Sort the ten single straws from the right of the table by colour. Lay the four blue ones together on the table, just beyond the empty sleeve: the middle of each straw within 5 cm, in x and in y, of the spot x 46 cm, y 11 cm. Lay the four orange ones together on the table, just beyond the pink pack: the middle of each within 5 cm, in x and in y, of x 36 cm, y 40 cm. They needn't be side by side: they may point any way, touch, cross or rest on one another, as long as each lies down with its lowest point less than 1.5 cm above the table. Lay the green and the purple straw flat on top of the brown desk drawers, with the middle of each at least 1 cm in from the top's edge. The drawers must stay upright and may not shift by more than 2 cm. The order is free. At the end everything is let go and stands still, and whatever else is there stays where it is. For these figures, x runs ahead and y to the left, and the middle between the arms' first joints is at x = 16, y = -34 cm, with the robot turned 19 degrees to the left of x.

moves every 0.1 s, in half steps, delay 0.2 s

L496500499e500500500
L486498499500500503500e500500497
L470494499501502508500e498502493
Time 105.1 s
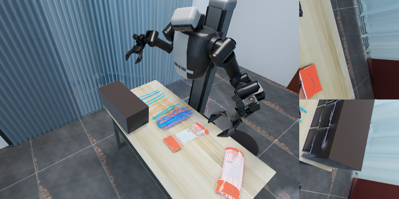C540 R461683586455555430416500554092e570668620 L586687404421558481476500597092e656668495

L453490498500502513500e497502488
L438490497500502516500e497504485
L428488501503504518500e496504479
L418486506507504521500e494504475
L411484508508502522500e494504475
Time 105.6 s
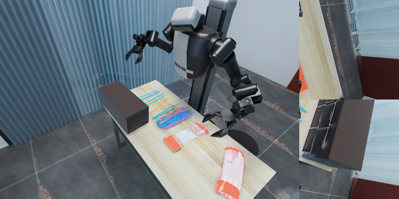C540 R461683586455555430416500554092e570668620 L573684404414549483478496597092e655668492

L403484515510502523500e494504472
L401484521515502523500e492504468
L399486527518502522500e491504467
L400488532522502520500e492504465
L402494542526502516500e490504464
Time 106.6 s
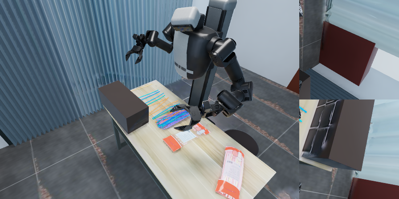C540 R461683586455555430416500554092e570668620 L528679418403523494484456588092e652670478

L447540588538506487500e490498464
L459544593537508483500e491496467
L471552597535510479500e491496467
L484554600533510475500e491496470
L498556601533512472500e493494471
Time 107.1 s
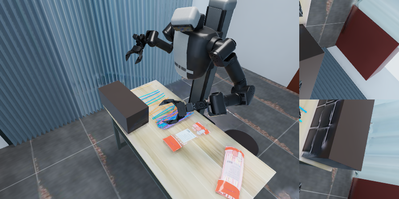C540 R461683586455555430416500554092e570668620 L514689442406534508479428567092e649669469

L511554601529514470500e493494471
L521552596526514467500e493494474
L529548592522514469500e493494477
L536544586519516469500e495492478
L543540578518516471500e495494478
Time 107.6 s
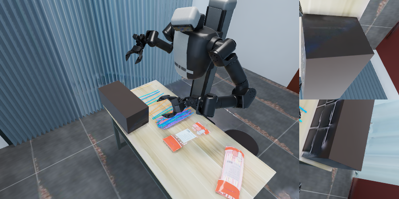C540 R461683586455555430416500554092e570668620 L517702467420553528465421550092e648668462

L541534567516514474500e497494482
L542528557512512476500e497494485
L538522548509512479500e496496486
L532516536508510483500e496496489
L524512524506508489500e498496490
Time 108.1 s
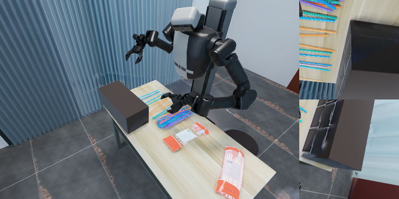C540 R461683586455555430416500554092e570668620 L528710483438565545452424544092e647666458

L513508513502504494500e499498494
L505504504e500500497
hold
hold
hold
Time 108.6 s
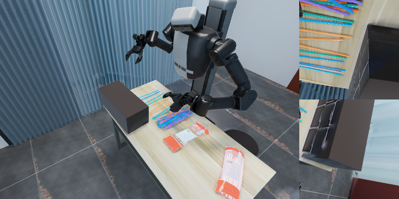C540 R461683586455555430416500554092e570668621 L531711487443567549450425544092e647666457

hold
R498500499e499500502
R494496498499502502500e501496506
R488492496499506502500e501492511
R485492496497508500500e501488518
R482490491497508500500e501484524
R482492491497510500500e500480528
R483492489498512499500e503476531
R486500489500514497500e501474534
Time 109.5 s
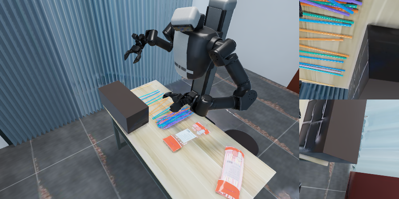C540 R456681584449552432420500560092e570665625 L531711487443567549450426544092e647666457

R491506485501512496500e500470536
R500516484503512490500e497468539
R507522485504512488500e494466539
R515528484506512487500e496464537
R526538487509512482500e493464538
